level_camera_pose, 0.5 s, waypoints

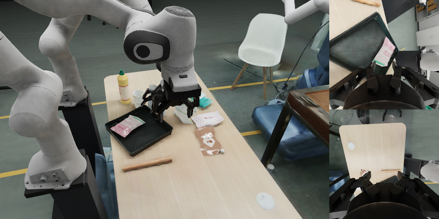R 34 491 562, 0 100 0, -97 0 -22, 85. L -92 772 961, -65 75 -11, -76 -64 8, 52. Camera 909, 0 63 77, 100 0 0
R508623390500600500403500478085 L477693490435575489424436508052

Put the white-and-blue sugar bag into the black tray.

L485674514471593478416464459052
